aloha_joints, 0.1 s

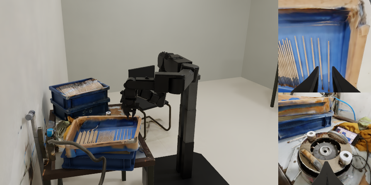R joints -6 7 13 -115 -22 21 46, 530 -43 173, 73 63 -26, 65 -76 1, 0. L joints 99 -54 -98 74 1 -89 11, 569 384 234, -2 -13 -99, -94 34 -3, 20. Torso joints 60. Base. Camera 937 1833 942, -26 -90 -34, -96 28 0
[1.727, -0.936, -1.707, 1.291, 0.024, -1.558, 0.195, 0.20, -0.104, 0.130, 0.219, -2.003, -0.378, 0.370, 0.805, 0.00, 0.060, 0.000, 0.000, 0.000]

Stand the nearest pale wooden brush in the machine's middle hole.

[1.722, -0.906, -1.757, 1.257, -0.001, -1.558, 0.219, 0.20, -0.104, 0.130, 0.219, -2.003, -0.378, 0.370, 0.805, 0.00, 0.060, 0.000, 0.000, 0.000]
